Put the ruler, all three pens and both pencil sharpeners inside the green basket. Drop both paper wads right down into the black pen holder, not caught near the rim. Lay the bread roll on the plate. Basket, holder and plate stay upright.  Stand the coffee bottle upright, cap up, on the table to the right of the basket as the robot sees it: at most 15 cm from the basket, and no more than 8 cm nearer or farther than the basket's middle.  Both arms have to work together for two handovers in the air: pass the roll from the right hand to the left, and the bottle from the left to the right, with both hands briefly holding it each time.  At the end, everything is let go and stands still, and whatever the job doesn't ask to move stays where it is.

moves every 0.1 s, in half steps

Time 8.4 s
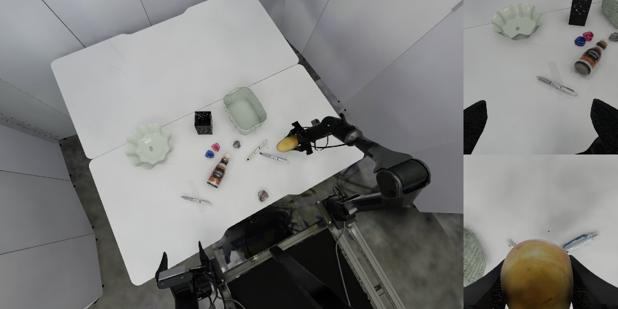C577 R563706313460592501546521414049 L461663217478567571597506525099

R379446464523458521490 L480456648484522520500
R377444464523458521490 L513466657491524523494
R378442466523460521490 L537472656497524523494
R378442468525460521490 L564482646501528522495
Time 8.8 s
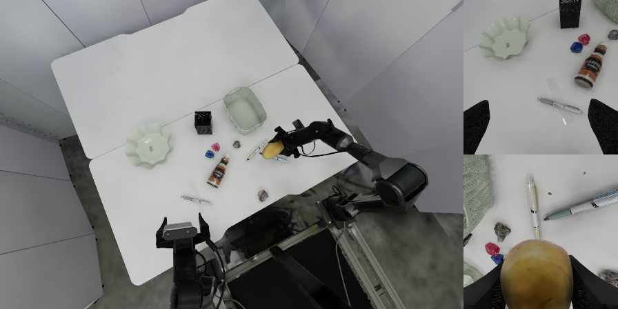C577 R542697306451587500563536431049 L463660241479571567598520509093

R380442468525460521490 L580490638503530522500
R380442468525460521490 L600498627504532520500
R378446466523460521490 L613504618506534517500
R382452467521462520490 L625512601507534515500
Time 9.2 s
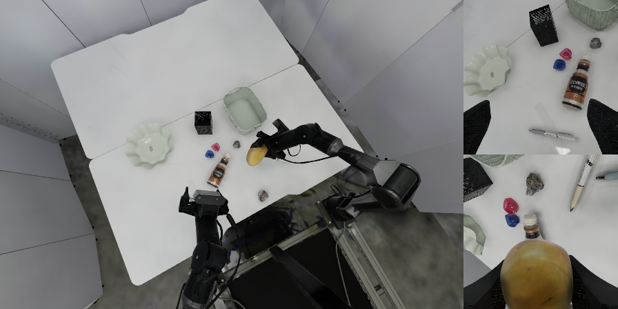C577 R523687300441581498573551454049 L479662261483570569594533490092

R386454468521462520490 L633518591507536513500
R410464475518470514490 L633520572509534510495
R432474482513478511490 L628520559508532508495
R461490492506488507490 L601514541507524505500
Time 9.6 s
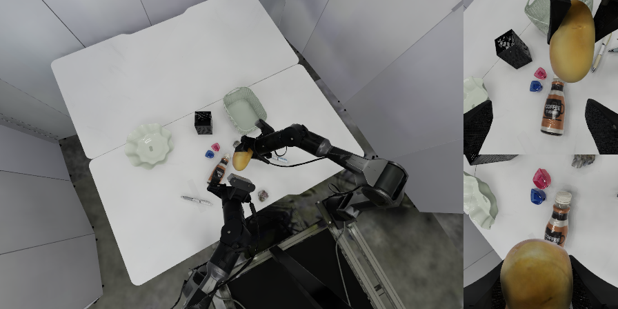C577 R509680296435576495574561472049 L499668272491569572588540473088

R481500498503496503490 L578510529504518501500
R492506500 L547500518504510499500
R494504499 L527494510503506497500
R494504501 L516492507
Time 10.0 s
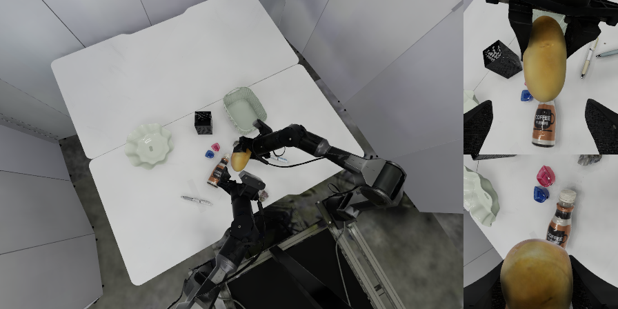C577 R508680295435576494574561474049 L505670274493568573586541469088

R496506501 L514492507
R496504501 L513492505
R496502501 L512492506
R498504502 L509494504
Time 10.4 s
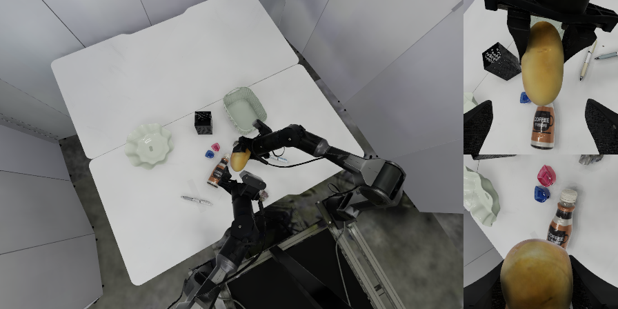C577 R507680295435576494574562473049 L506669274495568574586541469088

L507496503
L504498501
hold
hold
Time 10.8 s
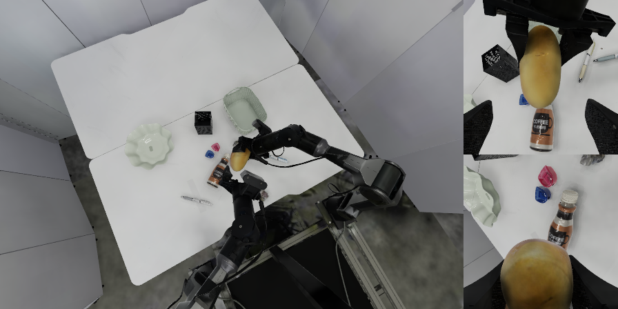C577 R507681295435575495574562473049 L506669275495567574586540469088

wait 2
L500518518504496499500
L500534537510494498500
L498550554510494498495
L492562563508494498495
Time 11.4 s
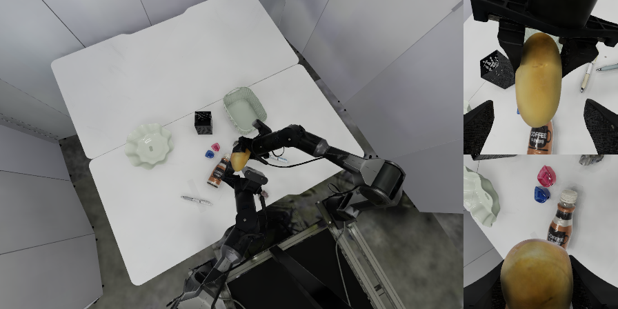C577 R507681295435576494574562473049 L508674281495563577587541472085

L488554554504494499500
L489542541
L489520523500498500460
L491506512500498500460
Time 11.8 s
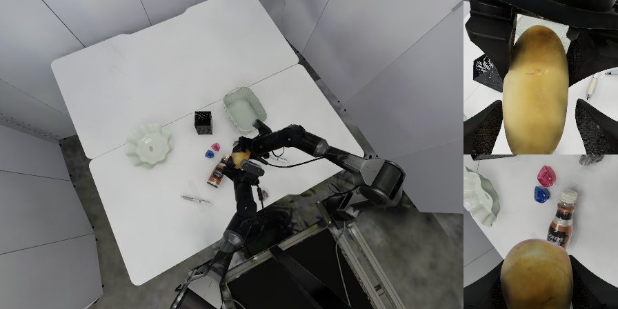C577 R507681295435576494574562473049 L507681287494563577587541474059

L491498504502498500460
L494498501500498500460
L496500501500498500460
L496498501500500500460
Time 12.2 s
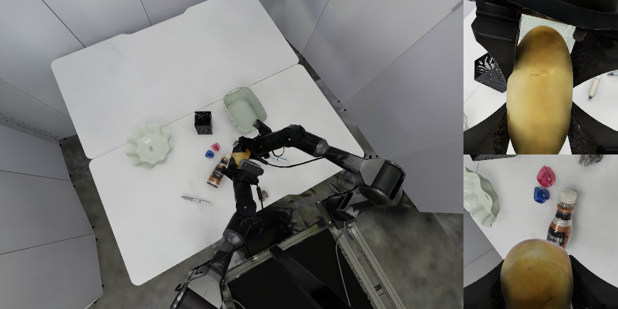C577 R507681295435576495574562473049 L507681288494563578588541474046

L496498501500498500460
L496500501
L496500501
L496500501
L496500501
hold
R500498498500498500528
R500498500500500500528
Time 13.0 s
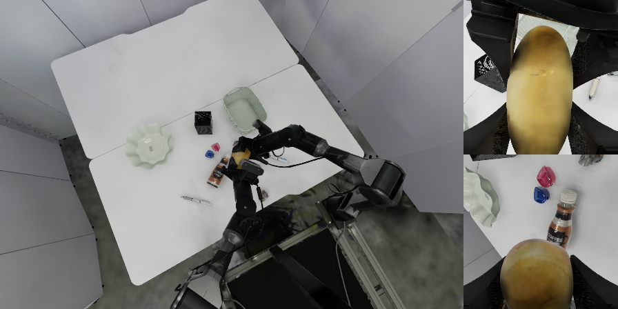C577 R507681295435576495574562473063 L507680288494563578587541474046

R500500500500500500522
hold
R515482501
R529466502
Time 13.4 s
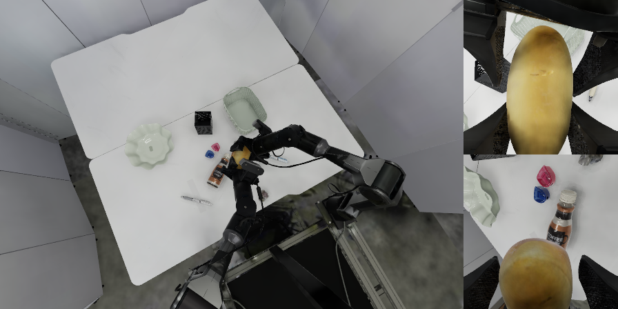C577 R507680295435575494574562473076 L507680288494563578588541474046

R548448502499500496500
R563440506501504494500
R560468511503510485494 L480508511496494499490
R553496515503516477494 L458516524491486498490
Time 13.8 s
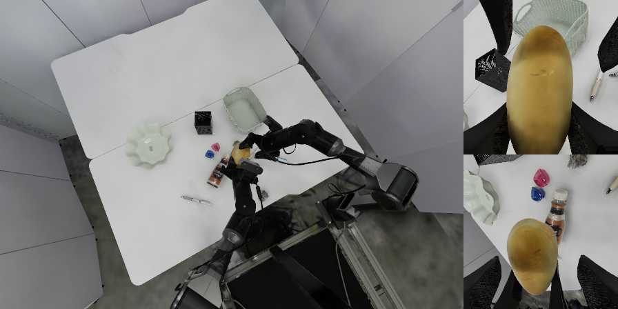C577 R516673296438578496576559471072 L505681289492563577589540476046

R537544520504528462488 L427528539485478495490
R530576522505536452491 L404538548480472494490
R521602522506540445487 L391544551479470490490
R518616525508542443490 L388544550480470486490
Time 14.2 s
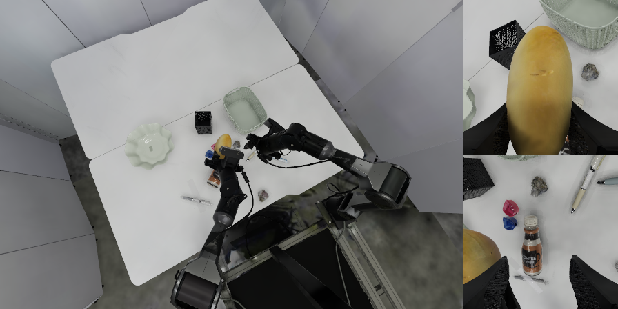C577 R520685299461592507582538457056 L488687297481572567593534489046

R518620527508544443486 L387542546484472483490
R518618525507544441490 L387540544485472481490
R519608522508542445488 L386538540489474480490
R519598520507538447492 L386534538491476479490
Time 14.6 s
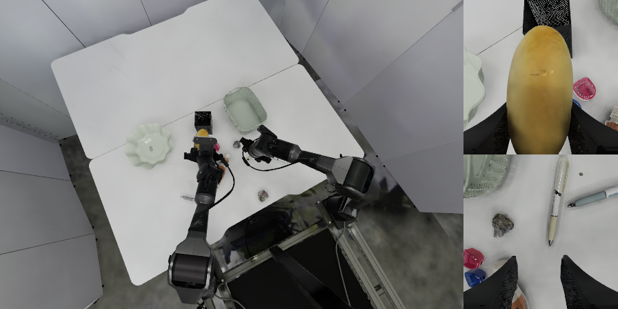C577 R521705302494599516578515439038 L467695304478580556597523505046

R518572514507530459493 L382532533495476479490
R515550511506522470500 L382528531499478480490
R512524508504512483500 L379524527503478479490
R509508504504506491500 L379522525506478480490
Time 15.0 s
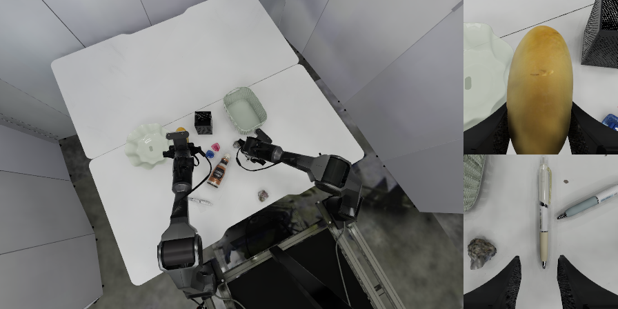C577 R523714304510598517572504431033 L445701308479584551597511521046

R507500503503502495500 L375518520508480482490
R507498503 L374514516511480483490
R507498503 L373512510513482487490
R507498503 L372510506516482488490
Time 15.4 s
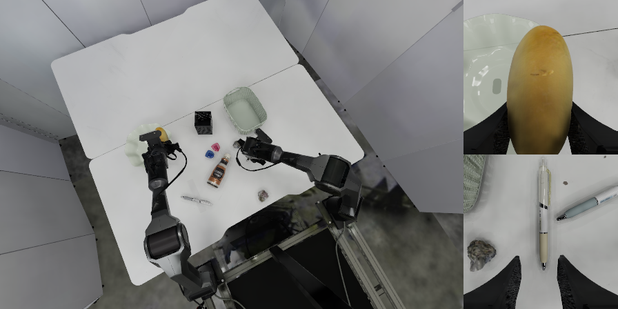C577 R523714304511598518572504431033 L423705310481584551594500535046

R504498501 L394524503515486493490
L415538503513488495490
L452552507510494498490
L479560509508500500490
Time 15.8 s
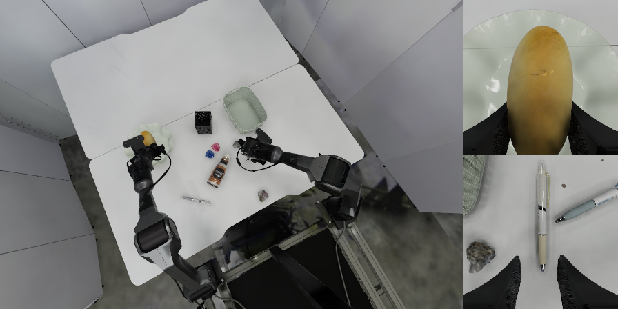C577 R524713304512598518572504431033 L409713309481582554590493542046

L496552509505502503490
L499548506
L501528504
L503512503
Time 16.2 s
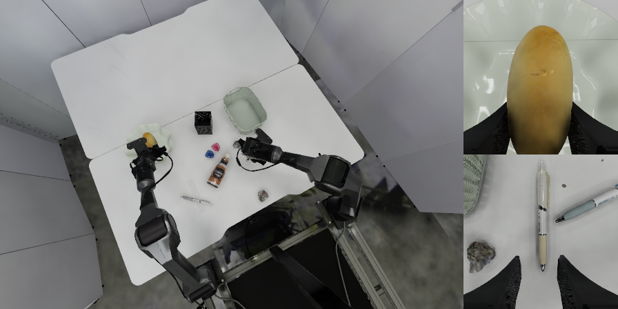C577 R524713304512598518572504431033 L408720310480581555590493542046

L502504502502502502528
L504504501500502502528
L504504499500502502523
L504504499500502502505
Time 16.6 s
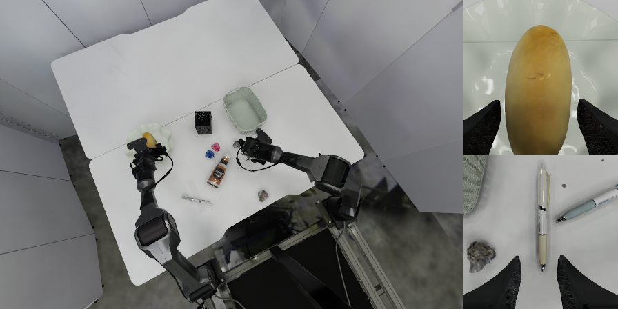C577 R524713304512598518572504431033 L409720310480581556590493542072

L504502499
hold
L502498502
L503496503
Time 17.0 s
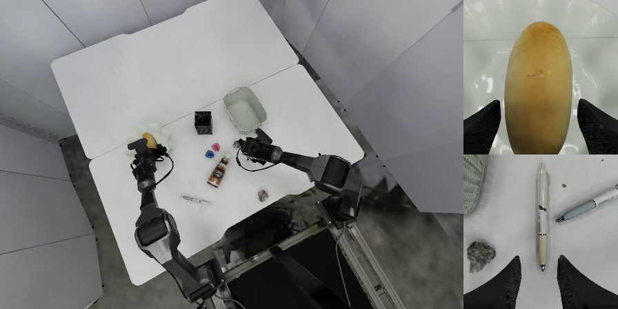C577 R524713304512598518572504431033 L409721310480581556591494542072

L502498502
hold
hold
hold
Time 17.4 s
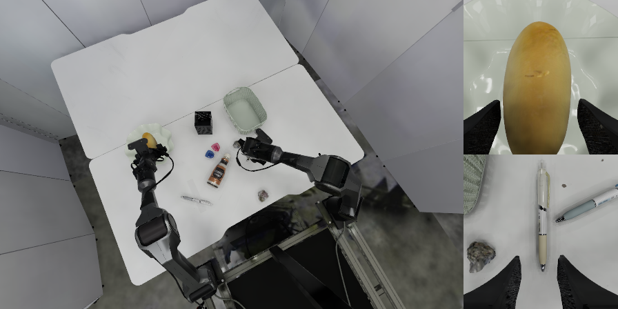C577 R524714304512598518572504431033 L409721310480580556591494541072

hold
R504524501
R509548502500498500500
R512572506
R512584509
R510572510
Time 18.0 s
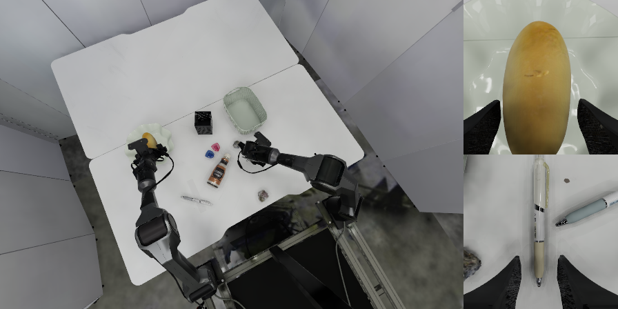C577 R525723304512598518573503432033 L409721310480580556591494541072

R509556512
R509532510
R506518507
R508514506500500500466
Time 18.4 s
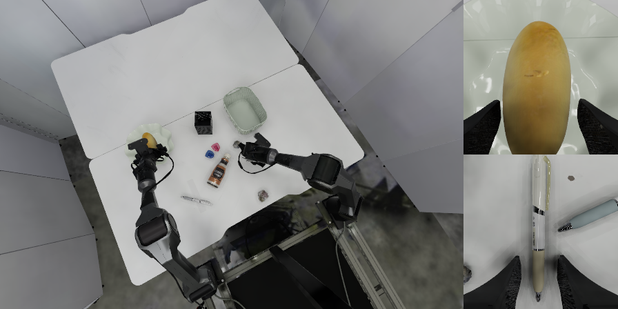C577 R525727305512597518573504432026 L409721310480580556591494541072

R510514506500500500466
R509514504500500500482
R507514505500500500490
R507502503498500500490
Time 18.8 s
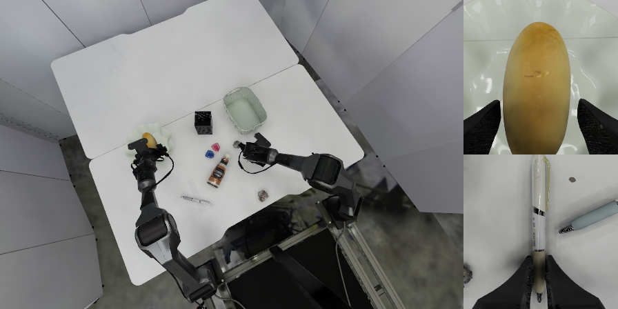C577 R525727305512597519573504432010 L409721310480580556591494541072

R509488502498502498490
R509464502
R506440499
R501426496
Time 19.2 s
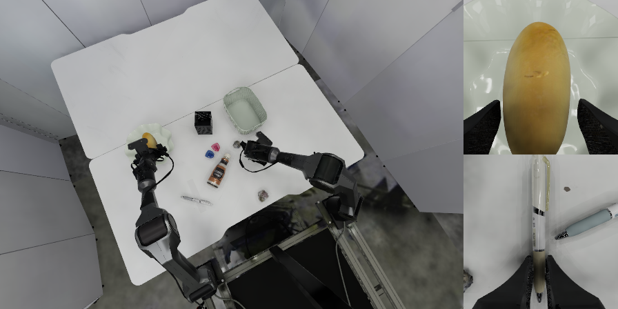C577 R527724306514597518573503431010 L409721310480580556591494541072

R495420497
R493438497
R495460495
R495474495
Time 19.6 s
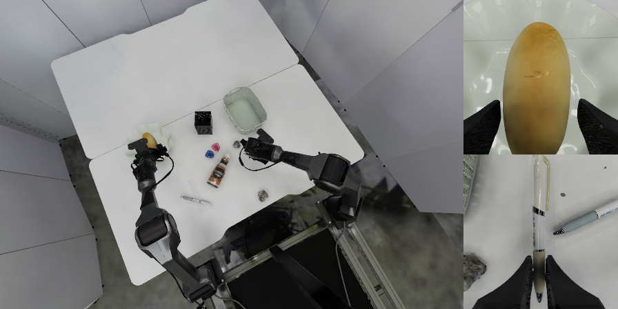C577 R527718306514597519573503431010 L409721310480580556591494541072

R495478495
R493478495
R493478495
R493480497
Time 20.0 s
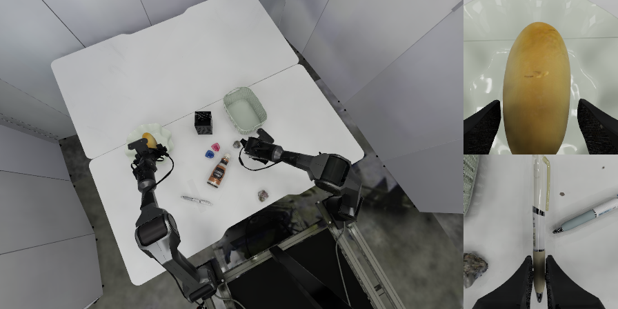C577 R526717306513597518572503431009 L409721310480580556591494541072

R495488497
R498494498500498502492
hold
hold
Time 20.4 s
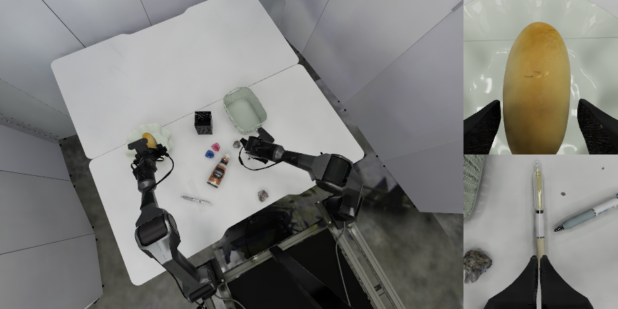C577 R526715306512598518573504431000 L409721310480580556591494541072

R500500500
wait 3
R497492495502500500521
R491486488502500500521
R491484486503502497526
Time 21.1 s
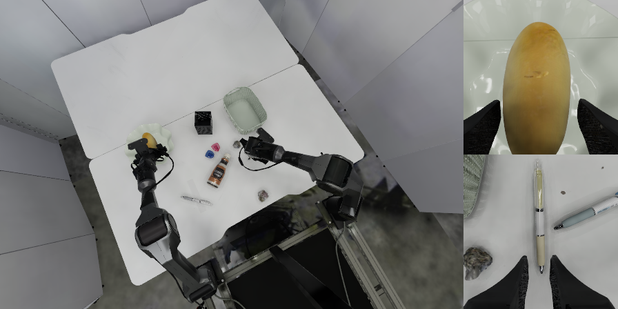C577 R525714305512598519573504432023 L409721310480580556591494541072

R491482486503502497514
R494486493503502497506
R498490500
R499494504
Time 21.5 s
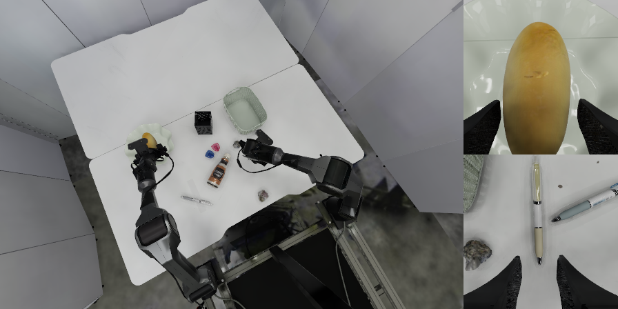C577 R524713303513597519573503432032 L409721310480580556591494541072

R499496504
R499496504
R500496502
hold
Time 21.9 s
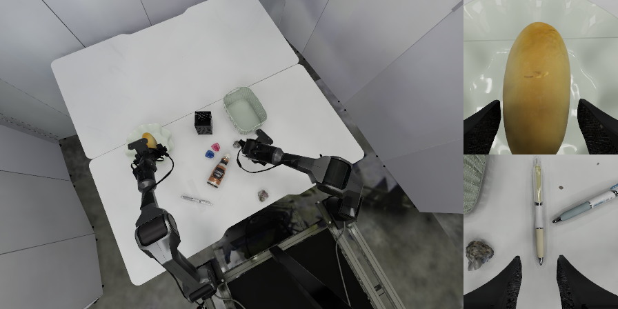C577 R524712303513597520573504431032 L409721310480580556591494541072

hold
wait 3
R503518503500498500500
R504534509502496500500
R509560514503494497500
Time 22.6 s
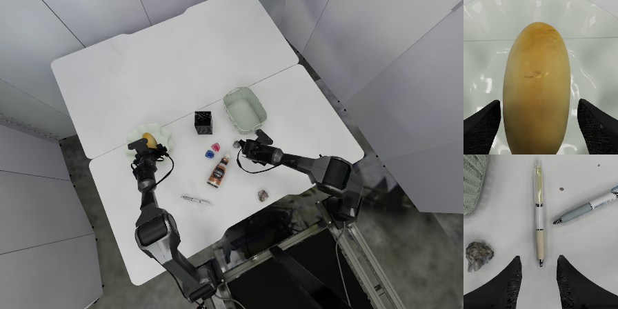C577 R525714304514597521573504432032 L409721310480580556591494541072

R514584517503492495500
R514582515502494498500
R512572516
R511554514
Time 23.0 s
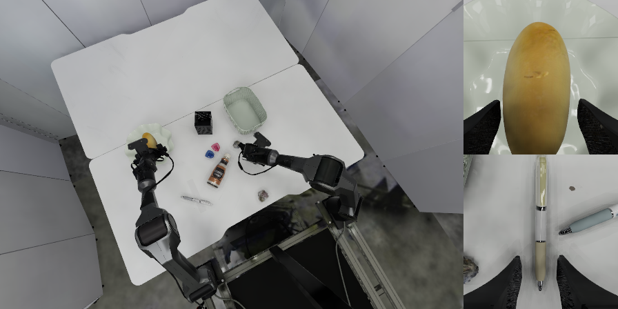C577 R525725306514596523576505435032 L409721310480580556591494541072

R511544512
R510530508
R509520504
R509518504500500498467
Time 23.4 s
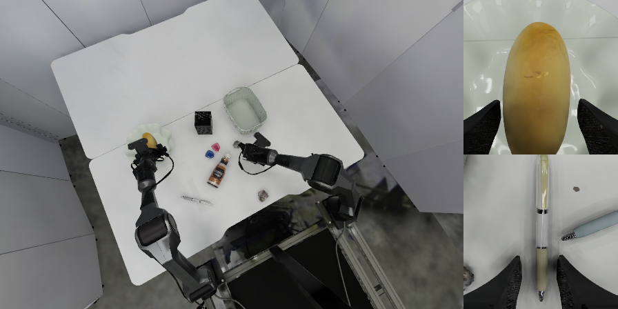C577 R526727306514596523576505435025 L409721310480580556591494541072

R511520504500500498467
R511518504498502498482
R511518502498502498490
R511504502498502498490
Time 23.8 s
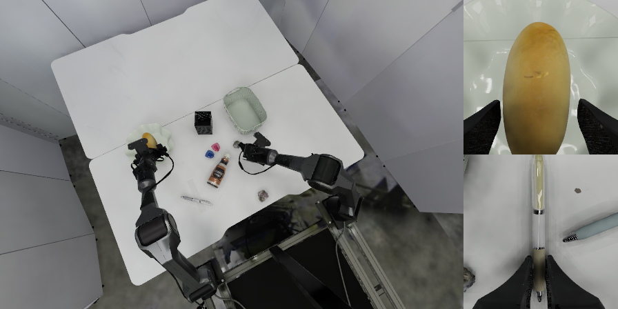C577 R526727307513596524576505435010 L409721310480580556591494541072

R510492500498502498490
R510468500
R508444498
R505432497
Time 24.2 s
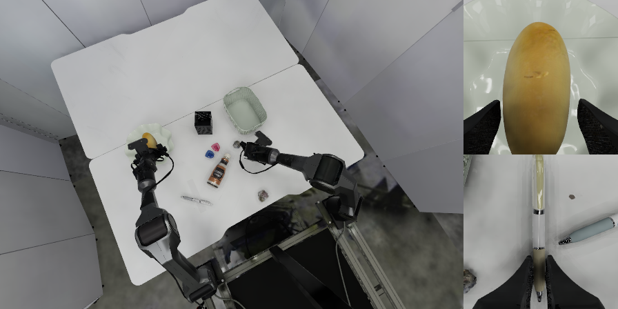C577 R527724307515596523576504435010 L409721310480580556591494541072

R502428498
R498448498
R498466498
R496480499
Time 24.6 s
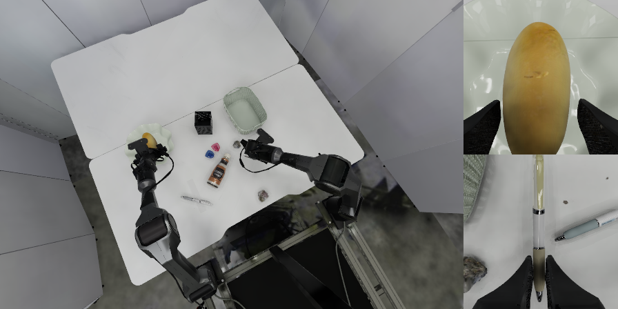C577 R527718307515596523576504435010 L409721310480580556591494541072

R496484499
R496484499
R496484499
R496486501
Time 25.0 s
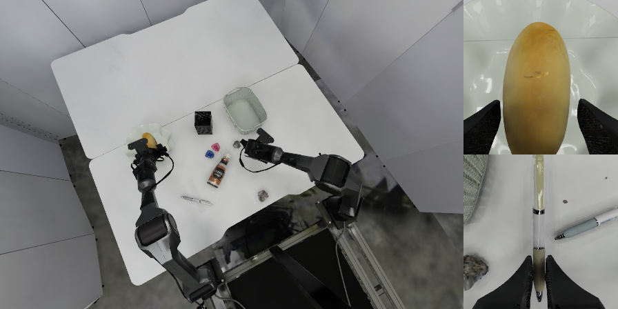C577 R527717307514596523575504435010 L409721310480580556591494541072

R498490500
R498496500
hold
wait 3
R500474500503500503490 L503478493
